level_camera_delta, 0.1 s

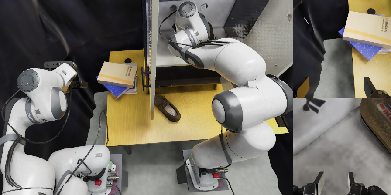R 198 723 796, 14 85 51, 81 19 -56, 42. L -373 718 454, -3 87 49, 100 2 2, 88. Camera 1118, -2 88 47, 100 2 0

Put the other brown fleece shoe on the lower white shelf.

R506506447496519504499
